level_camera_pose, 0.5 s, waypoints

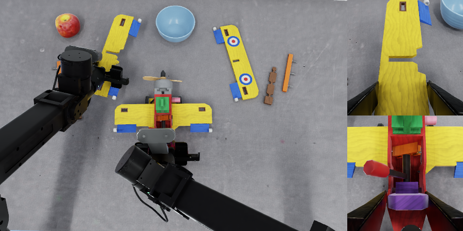R -26 691 163, 0 76 65, 100 0 0, 44. L -183 682 381, 18 62 76, 97 0 -23, 54. Camera 766, 0 95 32, 100 0 0
R494673291500576565600500500044 L454670345518562576597500477054

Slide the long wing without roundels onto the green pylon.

R494673291500576565600500500032 L467644335554561558568509427043
